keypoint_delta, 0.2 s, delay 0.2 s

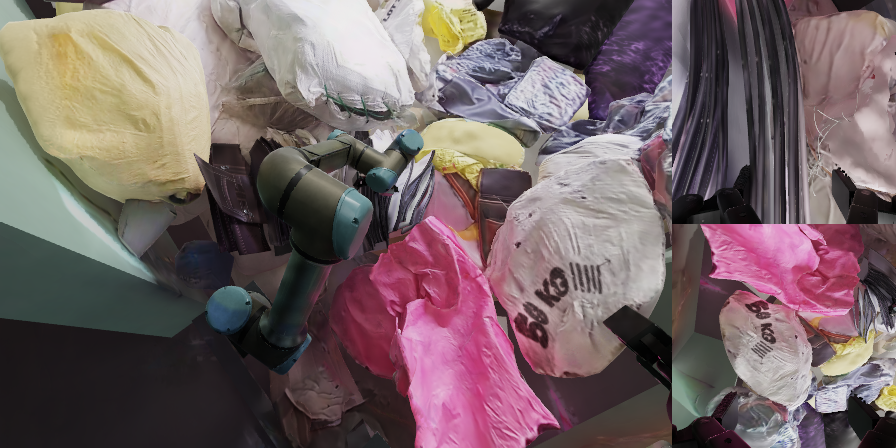R 336 411 -2, 36 88 32, -66 -1 75, 88. L 101 1171 547, -34 94 -3, -94 -34 -6, 66. Camera 1247, 0 94 34, 100 0 0

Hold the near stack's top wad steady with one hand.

L485520500496498500504501500
